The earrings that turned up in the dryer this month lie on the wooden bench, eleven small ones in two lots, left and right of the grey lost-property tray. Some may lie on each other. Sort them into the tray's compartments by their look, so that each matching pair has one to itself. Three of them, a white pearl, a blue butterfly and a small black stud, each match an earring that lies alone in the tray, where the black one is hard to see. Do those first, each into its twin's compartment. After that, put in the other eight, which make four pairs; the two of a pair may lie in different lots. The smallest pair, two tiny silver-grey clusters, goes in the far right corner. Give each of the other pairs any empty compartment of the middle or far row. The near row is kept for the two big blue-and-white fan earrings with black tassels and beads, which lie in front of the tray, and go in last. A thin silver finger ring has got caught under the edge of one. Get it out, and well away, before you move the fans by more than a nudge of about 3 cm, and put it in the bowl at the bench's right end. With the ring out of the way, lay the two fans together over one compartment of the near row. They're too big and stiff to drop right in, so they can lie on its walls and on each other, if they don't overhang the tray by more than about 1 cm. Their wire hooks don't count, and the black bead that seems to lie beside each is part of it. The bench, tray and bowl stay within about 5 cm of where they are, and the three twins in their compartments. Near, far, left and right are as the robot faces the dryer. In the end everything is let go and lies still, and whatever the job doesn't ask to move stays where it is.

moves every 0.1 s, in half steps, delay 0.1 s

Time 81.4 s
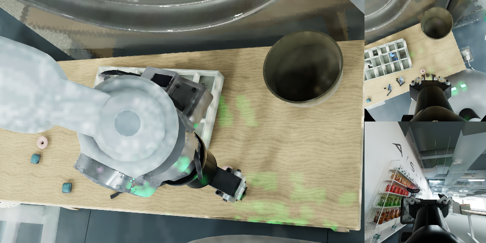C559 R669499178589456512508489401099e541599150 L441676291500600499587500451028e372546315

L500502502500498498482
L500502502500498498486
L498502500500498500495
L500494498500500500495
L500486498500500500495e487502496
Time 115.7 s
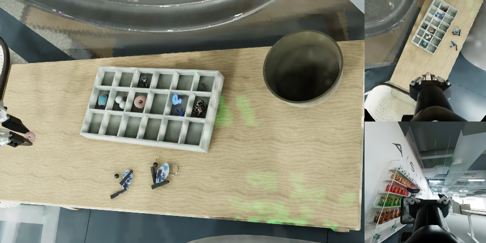C559 R669499178589456512508489401099e541599150 L351668322499600499528499404020e355505295

hold
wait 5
L527492505
L554482509500496500500
L576484517
L576488519
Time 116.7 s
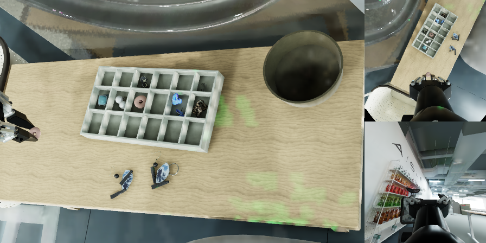C559 R669499178589456512508489401099e541599150 L357665323499600499530499405020e358503296

L574494516500498500500
L573498510
L575502510
L573504510500500500500
L572504508
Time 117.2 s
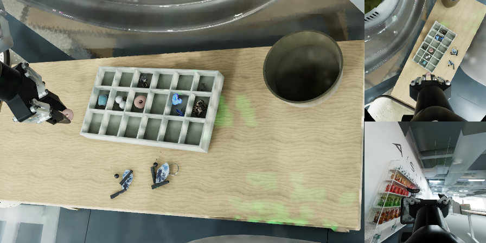C559 R669499178589456512508489401099e541599150 L375663327499600499532500405020e365502299

L574504508500498500500
L574504508
L570510508498498500500
L563512510
L552514509
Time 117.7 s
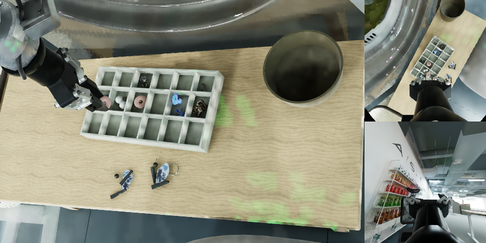C559 R669499178589456512508489401099e541599150 L393664330499600499535499406020e372504303

L529510503
L523512502500498500500
L525512506
L529512505
L517508503500498500500
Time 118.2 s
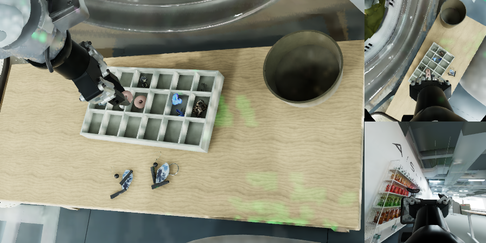C559 R669499178589456512508489401099e541599150 L400666331499600499536499407020e377506305

L508512501
L502516502
L502518500
L502518500
L504516499
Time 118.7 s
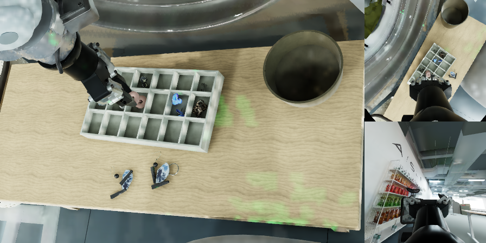C559 R669499178589456512508489401099e541599150 L401669331499600499537500407020e378508307

L504516499
L504512501500500500514
L504506501500500500507
L504502501
hold
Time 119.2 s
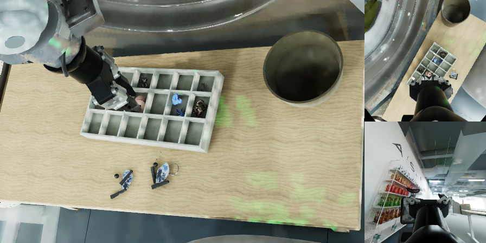C559 R669499178589456512508489401099e541599150 L402671331499600499536500407028e379510308

hold
hold
hold
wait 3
L500482500
L500464500
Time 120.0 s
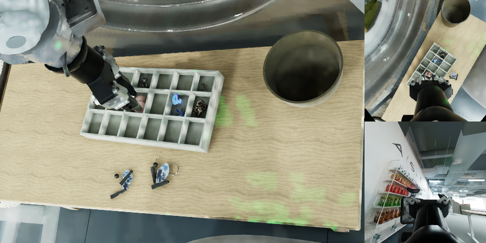C559 R669499178589456512508489401099e541599150 L402671331499600499537499407028e379510308

L511454482500502500508
L518454462502504500509
L527470443500506498500
L534484435500506498496
L526494449500504500495
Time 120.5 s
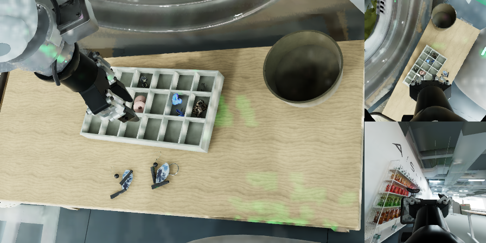C559 R669499178589456512508489401099e541599150 L406663323499600499534500406035e378503304

L525504445500506500500
L525510447
L524514441498506498500
L514510461
L509512470
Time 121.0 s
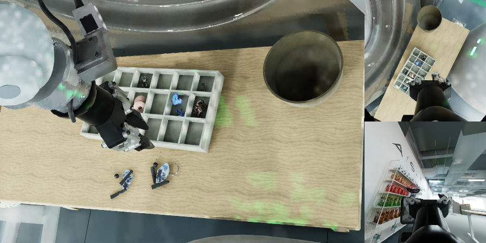C559 R669499178589456512508489401099e541599150 L411665311499600500531500405031e381504305

L512512474
L511514468
L509512472498504500500e491518510
L508510476e489518508
L507508479
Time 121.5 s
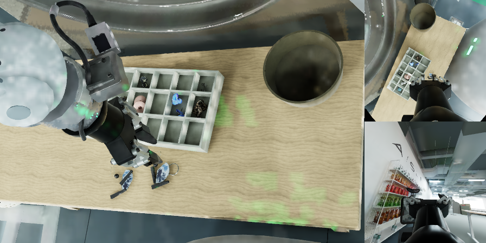C559 R669499178589456512508489401099e541599150 L414667307499600500529500404031e381506307

L505508481
L505508481
L507508481
L504506485
L503502491
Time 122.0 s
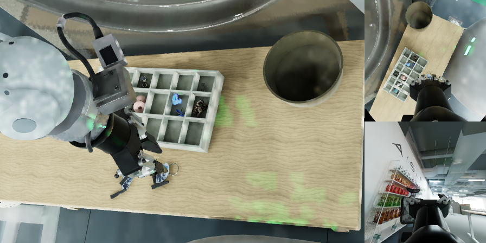C559 R669499178589456512508489401099e541599150 L415669303499600500529500404031e381509308

L501500496
hold
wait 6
L500506500500512500494
L500514500500522500494
L496522501498514502500
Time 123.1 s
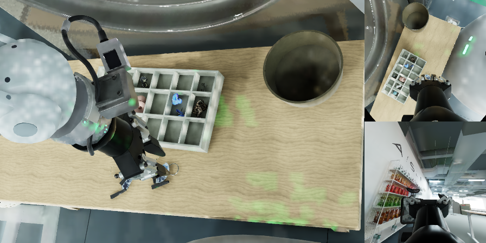C559 R669499178589456512508489401099e541599150 L416670302500600500523500403029e382510308

L496528501e492530514
L496528501e484534513
L497526496
L498520498
L500516500
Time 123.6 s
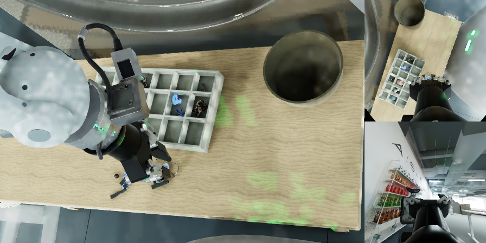C559 R669499178589456512508489401099e541599150 L415675302499600499520499402026e382515311

L500510502
L498506502
L499504504502500500488
L499504504502500500488e490506500
L498502502500500500491
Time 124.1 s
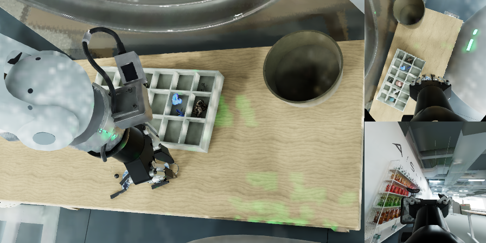C559 R669499178589456512508489401099e541599150 L416677302499600499520499402021e382517311

hold
L502500502
L506500501
L514498502500500500506
L517496503
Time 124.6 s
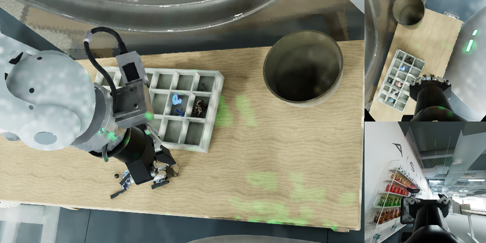C559 R669499178589456512508489401099e541599150 L417677302499600499520499402019e381517311

L517486503
L515476504
L513454506
L509438507
L506456509
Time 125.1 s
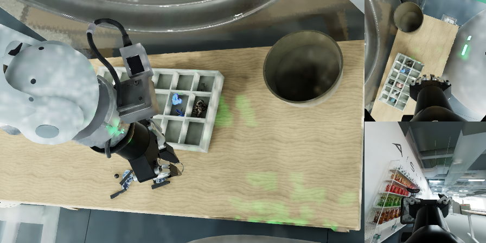C559 R669499178589456512508489401099e541599150 L420671301499600498520498402019e383514310

L504480511
L499496506
L498498502
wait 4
L524484512503490495500
L547470524505480491500
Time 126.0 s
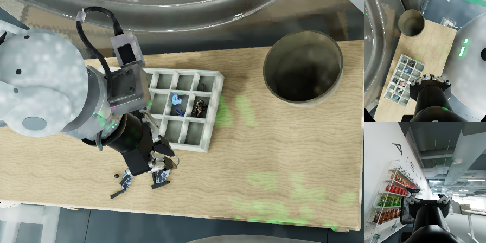C559 R669499178589456512508489401099e541599150 L421667303499600499521499402019e382509308

L561462534507480491500
L559462539507484493500e516476489
L561460538505486493500e523474490
L537474528505492495500
L542486531505492495500
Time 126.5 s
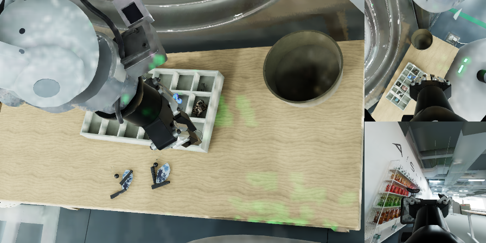C559 R669499178589456512508489401099e541599150 L434658309506600503536500407019e383505306

L554492531503486495500
L570492539505484493500
L542498521504492497500
L542502519502492498500
L555504525501488496500
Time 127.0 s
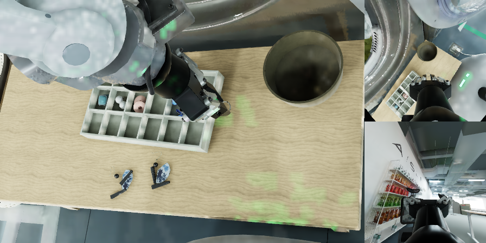C559 R669499178589456512508489401099e541599150 L446656316509599507546502411019e387506307

L569502537505486493500e516534520
L544504521503492495500e501532516
L543508515501490494500
L553510525501484494500
L569508533503484493500
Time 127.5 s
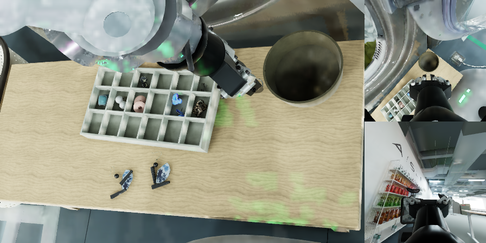C559 R669499178589456512508489401099e541599150 L458656323513599511555502417019e390511310

L543508517502492498500e507536515
L530526509501490496500e493554519
L524544510503482491500
L515544506501484494500
L510538496498494498500
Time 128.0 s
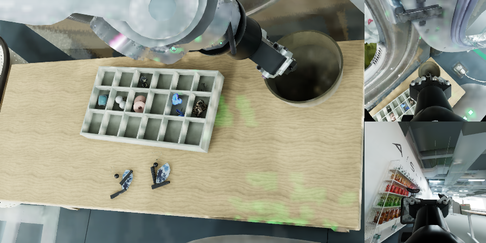C559 R669499178589456512508489401099e541599150 L468660329517597516565502424019e392520314

L510534500e488554514
L508532501e482556513
L503530495
L499526496
L502518502
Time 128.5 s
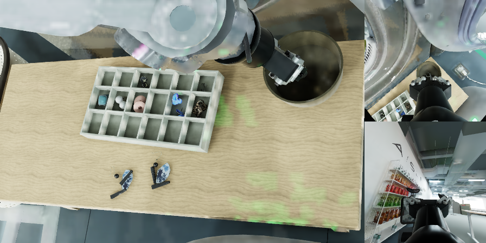C559 R669499178589456512508489401099e541599150 L469666329517597516566501425019e391529316

L504516501e489532506
L502518502e487536504
L502522498
L500516498498498500514
L502508500500498500506
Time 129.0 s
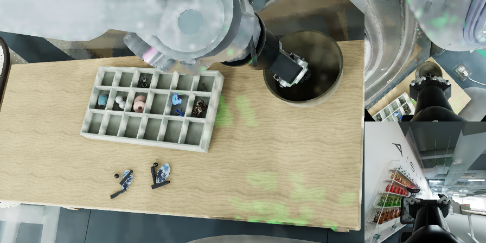C559 R669499178589456512508489401099e541599150 L470670330517597516566501425019e390534317

hold
hold
hold
hold
hold
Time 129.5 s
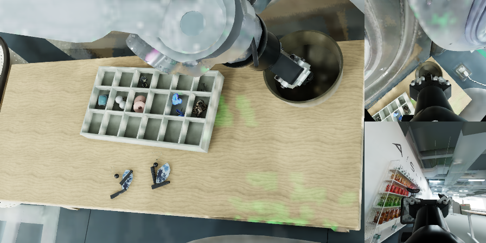C559 R669499178589456512508489401099e541599150 L470670330517597516566501425025e390535317

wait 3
L495478497
L493456493
L488428492
L485410492
L463428488498486500519
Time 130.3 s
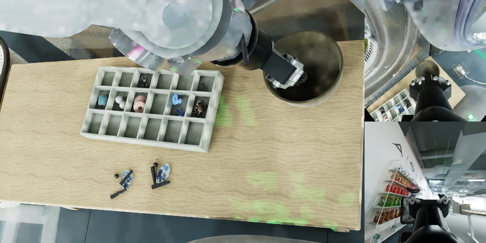C559 R669499178589456512508489401099e541599150 L468662326516598515566500425025e387530316

L445452485494470501519
L432482479492466501515
L429498478494468501505
L437508478494476503500
L439510476494476503500
